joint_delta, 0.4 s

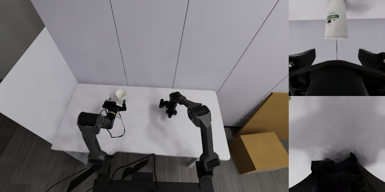R joints 23 128 -89 0 50 -56, 398 -130 13, 3 4 -100, 98 -21 2, 37. L joints -7 102 -24 1 -60 0, 403 260 156, 96 -10 -27, 11 99 0, 99. Camera -190 27 1077, 57 4 -82, 4 -100 -2

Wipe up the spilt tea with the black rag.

R500490510495486503555 L500500500500500500501
